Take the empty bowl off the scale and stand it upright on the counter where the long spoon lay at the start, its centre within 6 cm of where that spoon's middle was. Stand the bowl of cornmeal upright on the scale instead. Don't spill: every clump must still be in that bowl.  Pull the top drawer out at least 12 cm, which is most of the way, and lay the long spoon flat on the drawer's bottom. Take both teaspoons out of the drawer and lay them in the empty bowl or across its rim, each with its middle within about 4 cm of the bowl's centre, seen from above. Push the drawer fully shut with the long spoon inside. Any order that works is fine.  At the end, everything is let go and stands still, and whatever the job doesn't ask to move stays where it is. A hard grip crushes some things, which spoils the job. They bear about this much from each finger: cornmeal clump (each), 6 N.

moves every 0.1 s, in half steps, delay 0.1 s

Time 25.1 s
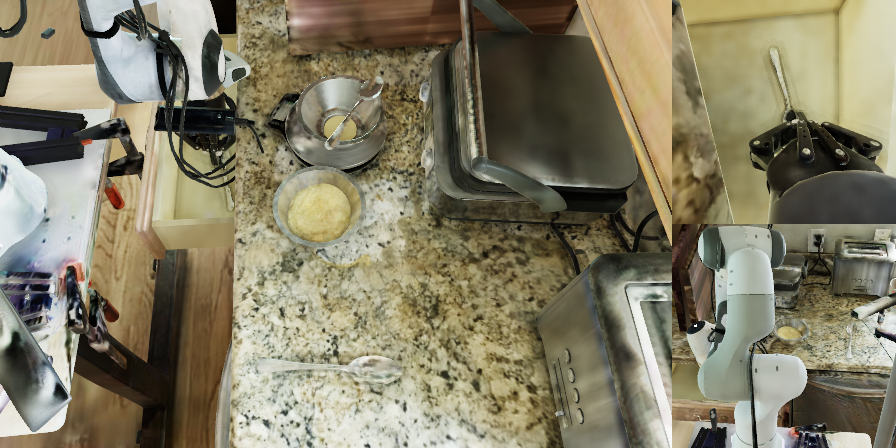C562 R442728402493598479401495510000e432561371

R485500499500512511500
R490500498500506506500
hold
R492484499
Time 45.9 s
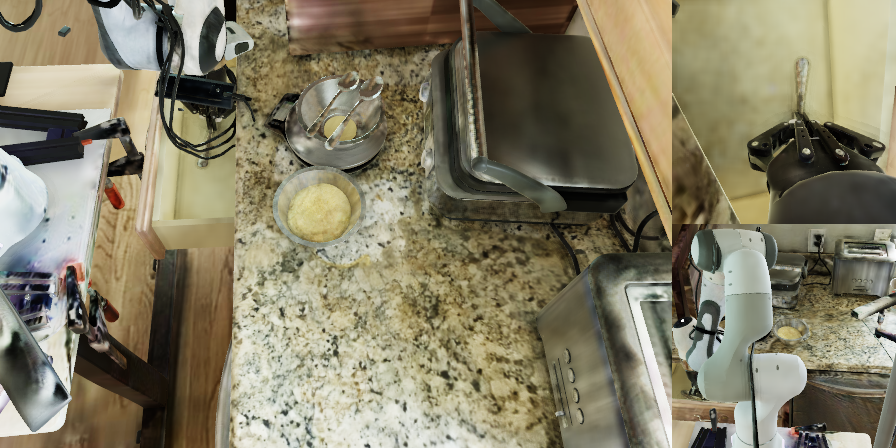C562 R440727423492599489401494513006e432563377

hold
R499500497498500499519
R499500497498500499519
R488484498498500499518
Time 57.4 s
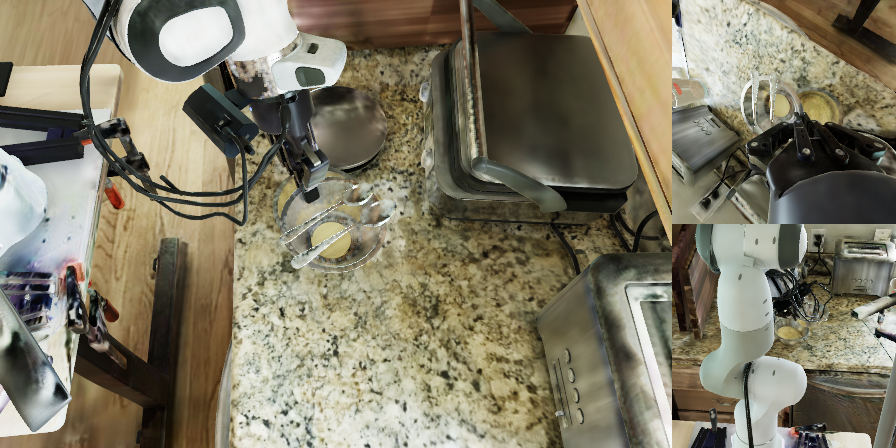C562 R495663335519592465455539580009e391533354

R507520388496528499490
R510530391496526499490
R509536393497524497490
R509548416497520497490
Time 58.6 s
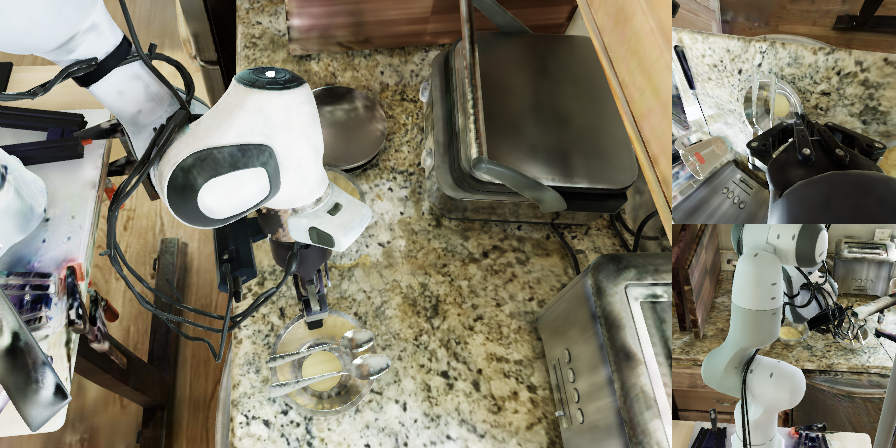C562 R497682306510590459477543588009e410542346

hold
hold
hold
hold
R500498500500500500516
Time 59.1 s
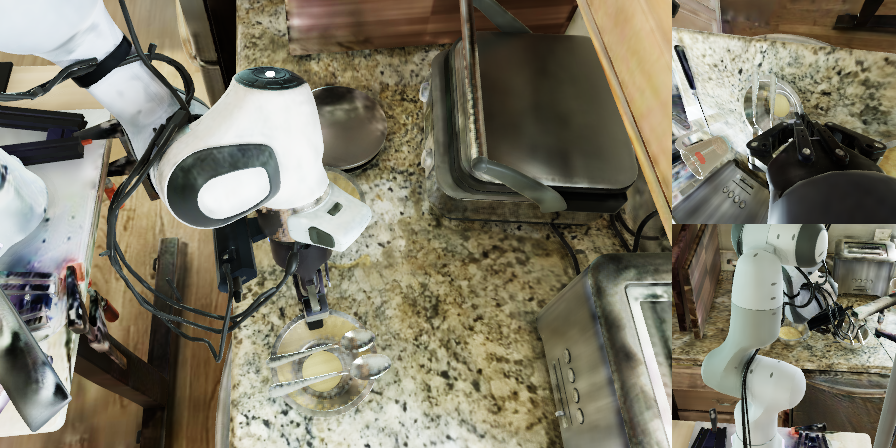C562 R497682306510590458477543587009e410541346

R500498500500500500516
R497484508500500500516
R495470515500500500507
R490450528501498503500
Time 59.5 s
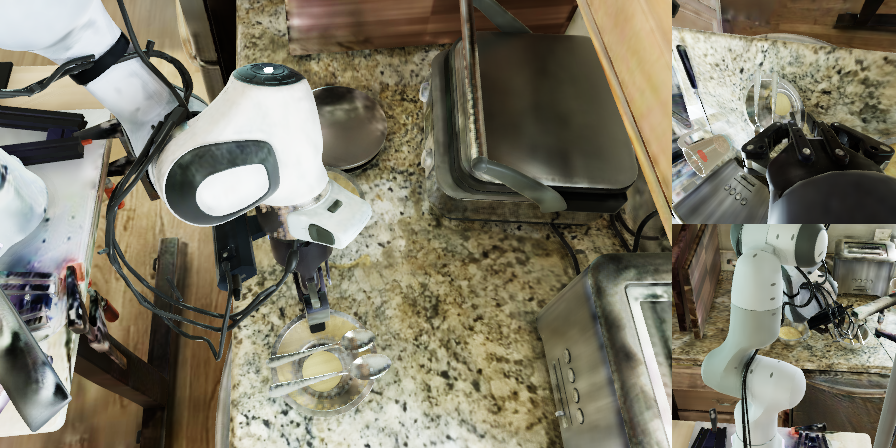C562 R497679307511590458477543587025e407540347

R487442536501494503500
R478450566503482503500
R468460593503472503500
R463476614504466501500
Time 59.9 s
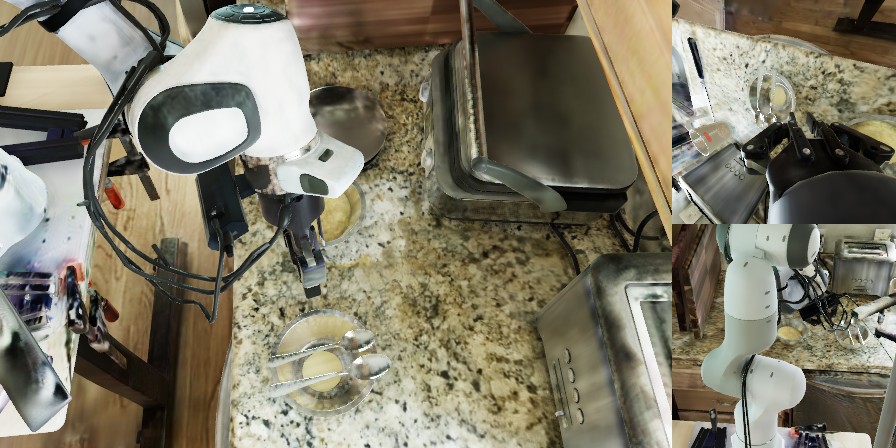C562 R493667323517591462462542583025e394534351

R466482611504464501500
R464498610502462501512
R466502611502462501512
R467508609500466500521
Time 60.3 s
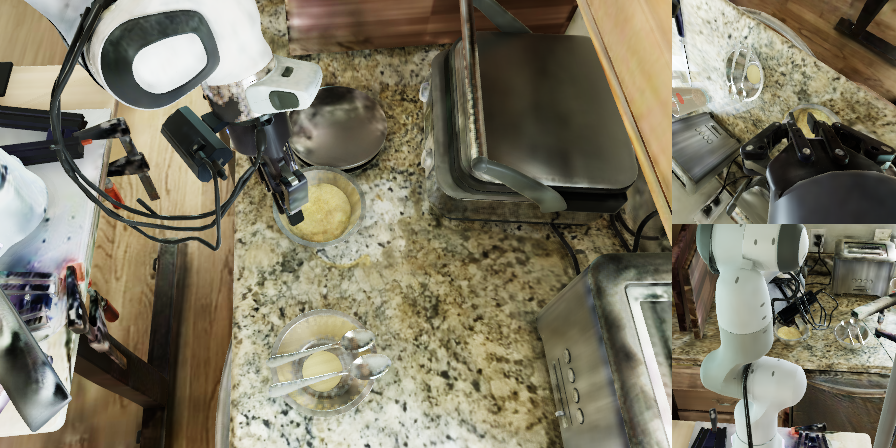C562 R486666348526591469440541569038e384532356

R469510604498470499512
R480518578499478497511
R488522555499486497500
R498514518500494500500
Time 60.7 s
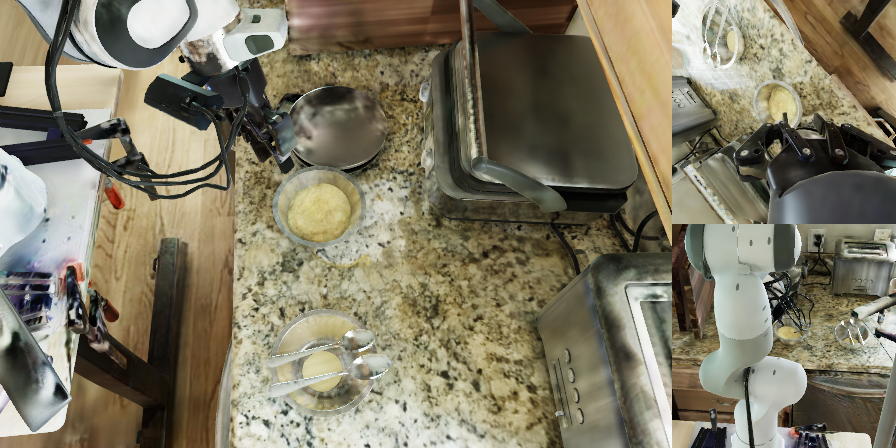C562 R482669363532591472431542559049e382531358

R502506507
hold
hold
hold
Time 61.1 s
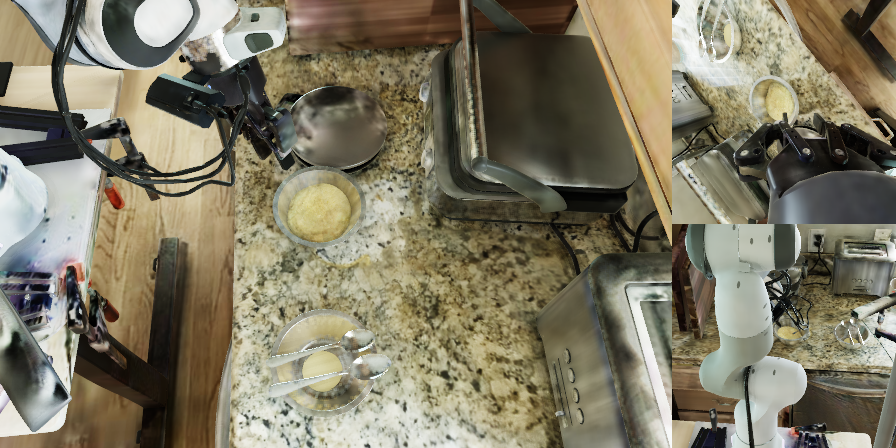C562 R482669363532591472431542559049e384531358

hold
R504518495500500500481
R510536489500500500481
R520550486500500500484
R524552485500500500495
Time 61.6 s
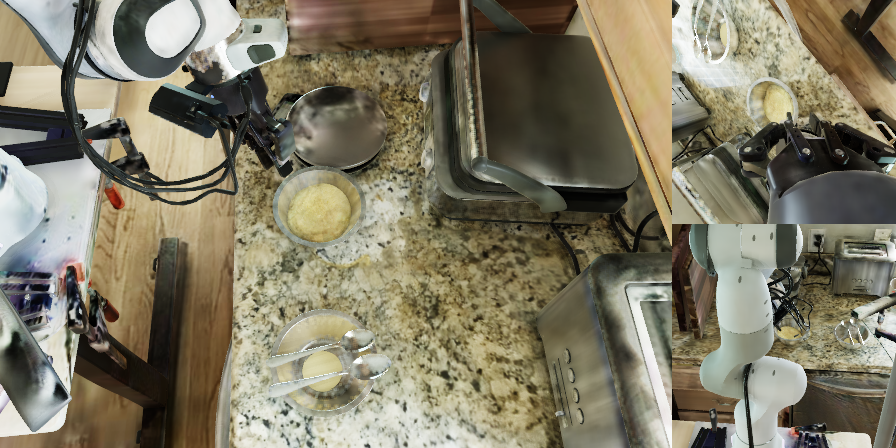C562 R484677361531591472431542559030e391533357

R521540489
R514532490
R508514495
R504504499
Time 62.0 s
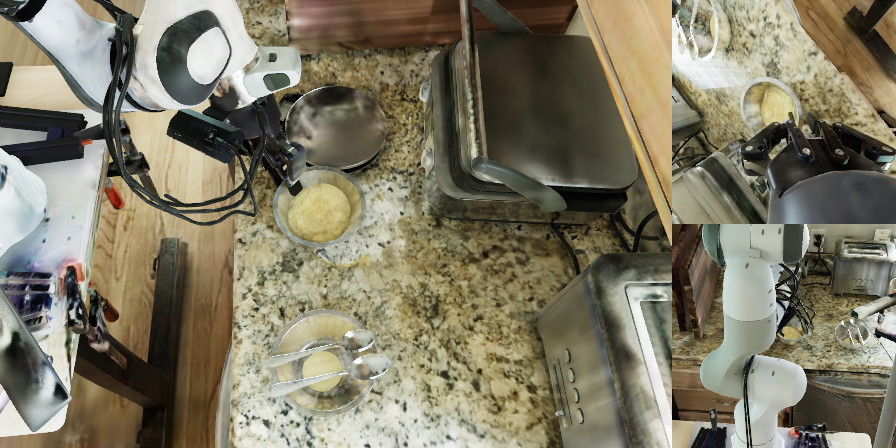C562 R486682359531591472431542559030e399535356

R502498501501498498484
R502498501501500498484
R500498500500500500472
R500496500498500499483
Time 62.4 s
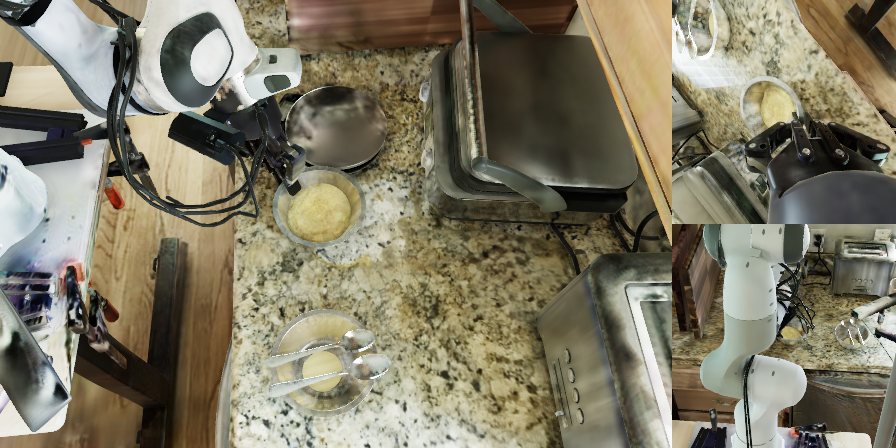C562 R486682359532591473431542559012e399535356

R500488500500500500485
R498482499500500500490
R500474500500500500490
R498472499498500499490
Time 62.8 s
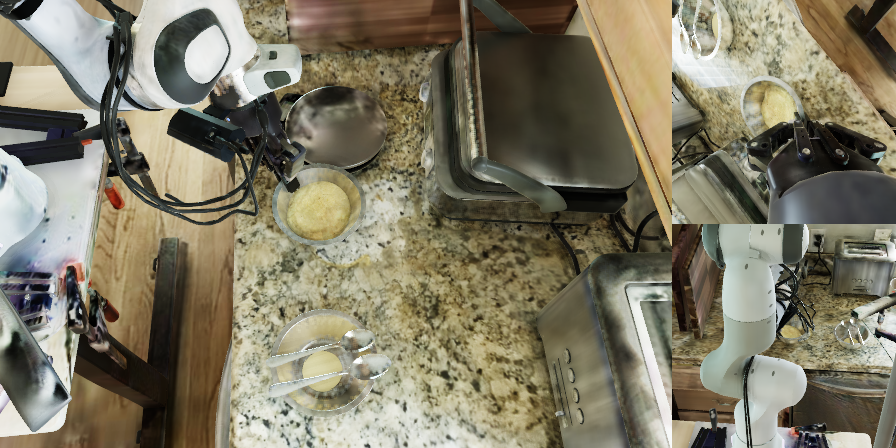C562 R486679359532591473431542559010e397535356

R498484499
R500494500
hold
hold
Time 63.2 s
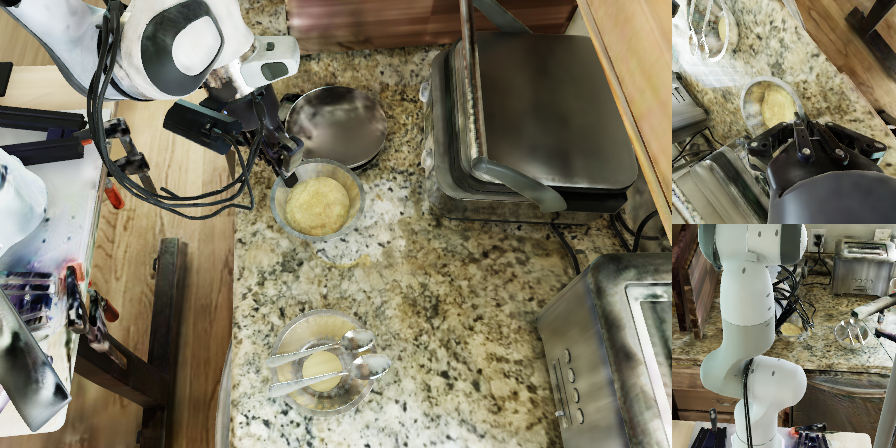C562 R486677359532591472431542559010e393534356

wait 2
R501486503
R500474506
R502458530500498500490
R500456551500496500490
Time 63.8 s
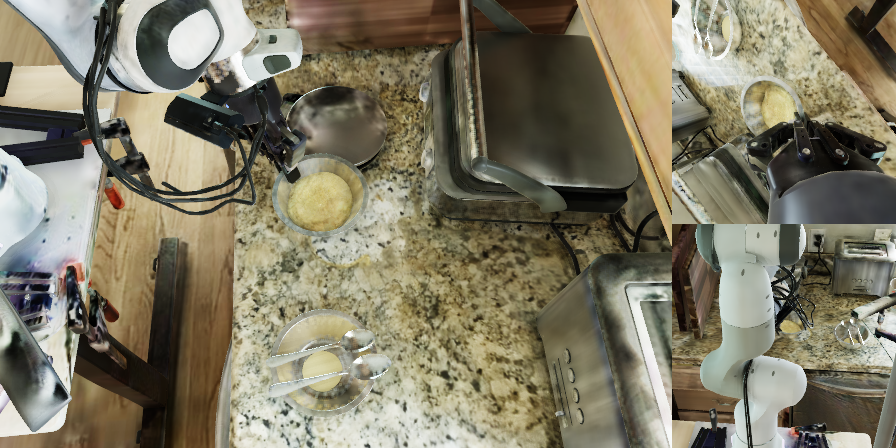C562 R487671363532591473430542558010e390533358

R507464581499494502490
R510474595499494502490
R513488609500494500490
R514496607500494500490
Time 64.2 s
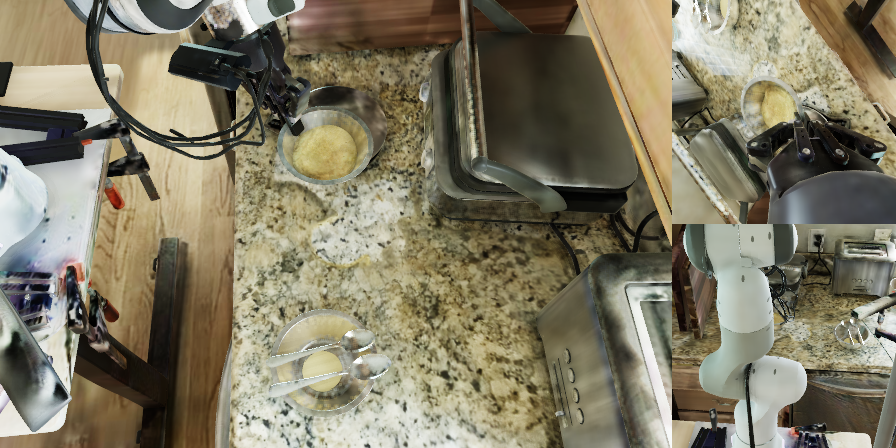C562 R489666385534591475427542554010e389533362

R513508592
R514514579498498499490
R509524546
R505532521
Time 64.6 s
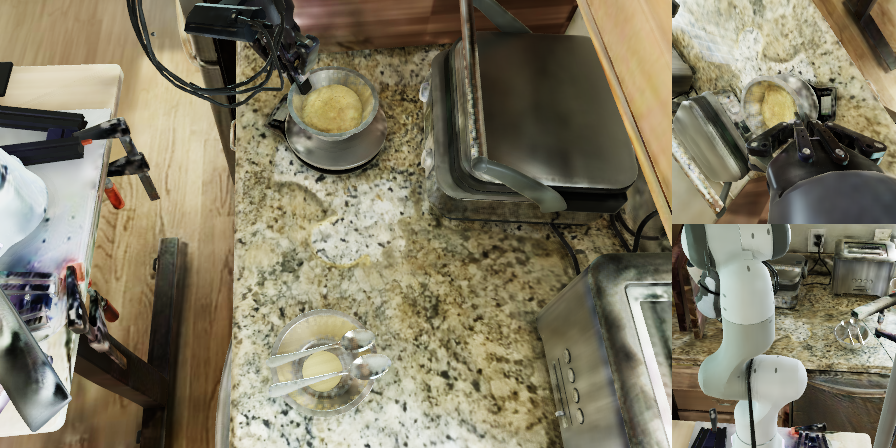C562 R490670399534591475426542553010e396535365

R504528499
R506518500
R505506498
hold
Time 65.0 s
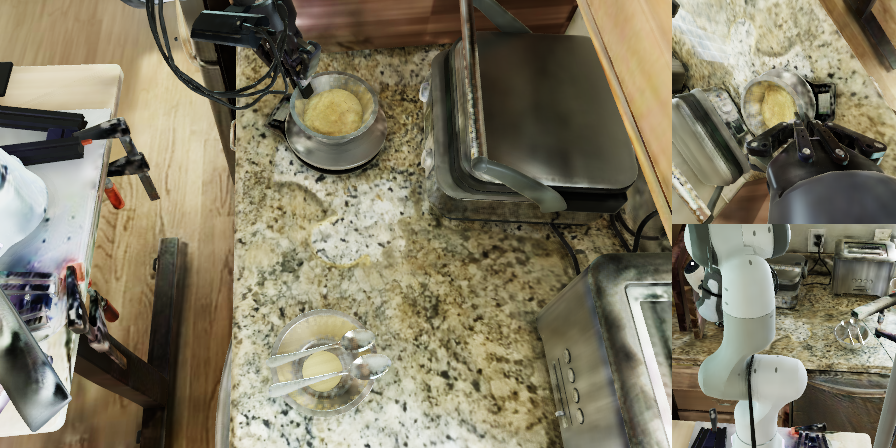C562 R491674399534591474426542553010e399536365

hold
hold
R500500500500498500516
R500500500500498500516
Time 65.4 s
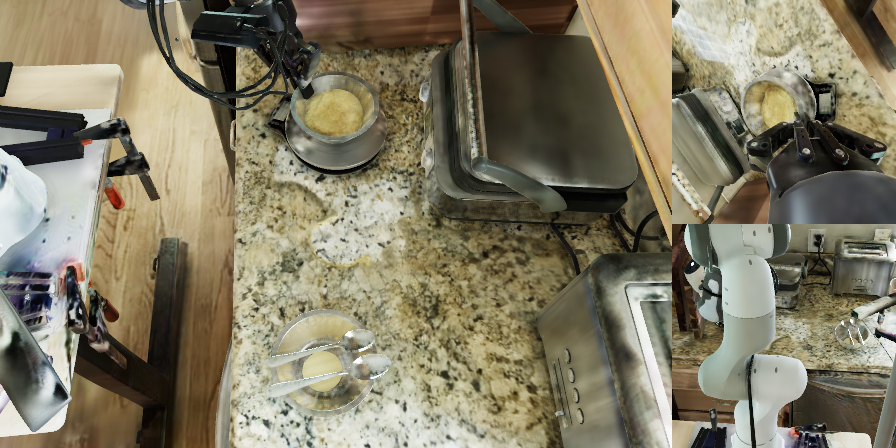C562 R491674399534591475426543553010e399536365

R492482504500500500515
R486464510500500500507
R478436513503500503500
R474422512504500508500
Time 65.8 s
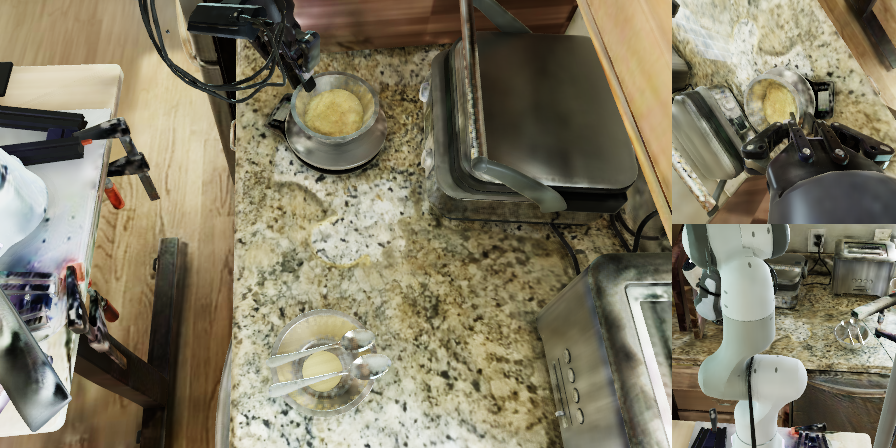C562 R489665401534591476426541553026e389534365

R449412500506500513517
R421410495509500516517
R420430492510500514530
R438452490507500509521
